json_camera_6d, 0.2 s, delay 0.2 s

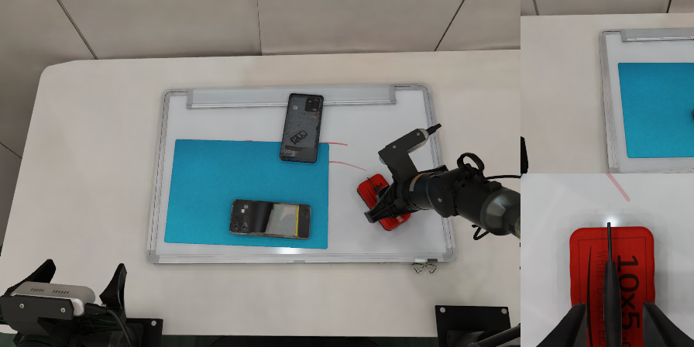R 244 40 837, -12 9 99, 86 -50 15, 29. L -245 138 620, 9 -62 78, 99 2 -10, 100. Camera 874, -5 -37 -93
{"right": {"position": [0.244, 0.040, 0.837], "rotation": [-0.503, -0.864, 0.012, 0.855, -0.496, 0.151], "gripper": 0.029}, "left": {"position": [-0.245, 0.138, 0.620], "rotation": [-0.048, -0.785, -0.617, 0.994, 0.021, -0.104], "gripper": 0.100}}

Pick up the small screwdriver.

{"right": {"position": [0.244, 0.041, 0.844], "rotation": [-0.501, -0.866, 0.010, 0.856, -0.494, 0.151], "gripper": 0.028}, "left": {"position": [-0.245, 0.138, 0.620], "rotation": [-0.048, -0.785, -0.617, 0.994, 0.021, -0.104], "gripper": 0.100}}
